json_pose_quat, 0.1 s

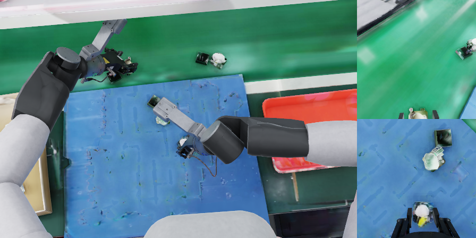R 353 -1 60, 25 24 -94, 69 -72 0, 36. L 623 145 51, 42 -48 -77, -75 -67 1, 53. Camera 93 47 1085, 31 -3 -95, -10 -99 0
{"right": {"position": [0.353, -0.001, 0.060], "rotation": [0.065, -0.913, -0.368, -0.160], "gripper": 0.036}, "left": {"position": [0.623, 0.145, 0.051], "rotation": [0.141, 0.859, -0.383, 0.309], "gripper": 0.053}}

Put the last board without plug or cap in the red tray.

{"right": {"position": [0.352, -0.004, 0.065], "rotation": [0.065, -0.914, -0.368, -0.160], "gripper": 0.000}, "left": {"position": [0.621, 0.146, 0.055], "rotation": [0.140, 0.861, -0.380, 0.309], "gripper": 0.070}}
